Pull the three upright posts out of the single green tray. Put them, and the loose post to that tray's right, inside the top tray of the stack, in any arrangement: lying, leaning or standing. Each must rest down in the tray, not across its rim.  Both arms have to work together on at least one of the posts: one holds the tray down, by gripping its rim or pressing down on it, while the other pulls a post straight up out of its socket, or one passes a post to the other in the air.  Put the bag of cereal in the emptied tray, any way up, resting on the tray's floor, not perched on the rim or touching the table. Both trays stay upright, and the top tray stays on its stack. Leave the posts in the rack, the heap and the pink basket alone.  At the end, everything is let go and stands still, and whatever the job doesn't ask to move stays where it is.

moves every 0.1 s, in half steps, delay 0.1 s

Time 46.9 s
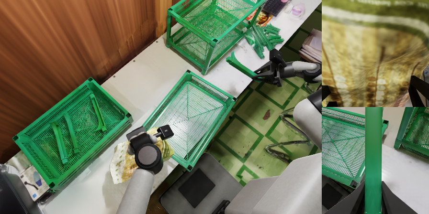C566 R593673361420558516521502598020e637569319 L489685289502600498548498412081e481611206

R473478494510476512490 L550494564504492504490e498508577
R474478495510476512490 L550490567506492503490
R474480493509476514490 L551490569506494503490
R476480494509478514490 L551494566504494504490
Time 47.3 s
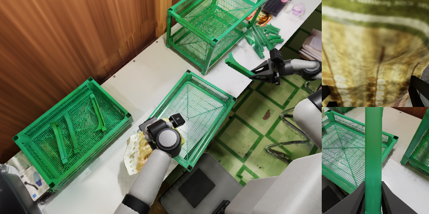C566 R588669360413548505504497600020e639573320 L500685301501600499555498417081e482616221

R476480491509478514490 L555496561503494503490
R474480493509476514490 L555496564504494501490
R474480493509476514490 L555494564506494503490
R476480491509476514490 L554494563504494504490e525500580
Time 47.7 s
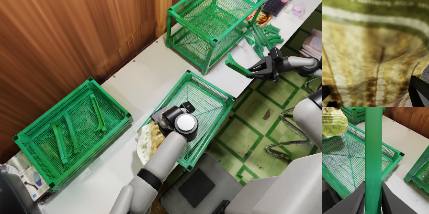C566 R583665359409540495491492599020e641576321 L510687310501600499560498420081e485619234

R477482490509478514490 L555496561503494503490e530498579
R476480491509478514490 L554492566506494503490
R476482491509476514490 L557496563504494501490
R476480491510476512490 L558500558504494501490
